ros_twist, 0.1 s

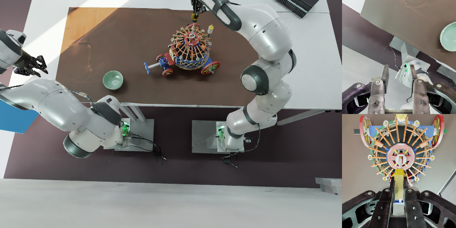R 503 -92 405, 2 1 -100, -91 -42 -3, 14. L 168 651 367, 1 -1 -100, 50 -86 1, 34. Camera -219 11 1142, 25 1 -97, 3 -100 0

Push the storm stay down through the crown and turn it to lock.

right_twist: {linear: {x: 0.000, y: -0.004, z: -0.007}, angular: {x: 0.00, y: 0.00, z: 0.00}}
right_gripper: {position: 0.000}
left_twist: {linear: {x: 0.000, y: 0.000, z: 0.000}, angular: {x: 0.00, y: 0.00, z: 0.00}}
left_gripper: {position: 0.034}
